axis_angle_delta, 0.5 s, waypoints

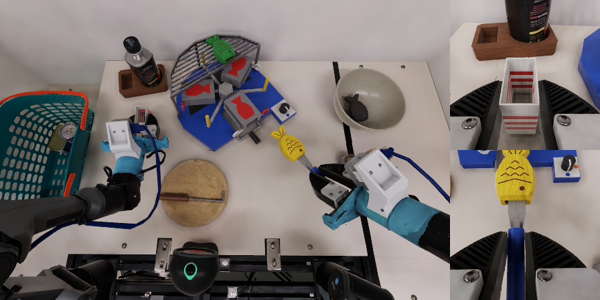R 230 -230 139, 54 40 -74, 59 -81 -1, 16. L 402 212 46, 93 7 -36, 7 -100 -1, 30. Camera 145 -25 588, 30 0 -95, 1 -100 0

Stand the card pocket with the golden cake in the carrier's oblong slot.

right gripper: 0.0
left position: -1.4 -1.3 2.8; rotation: 0.79 -0.16 -0.59 20.1; gripper: 2.4
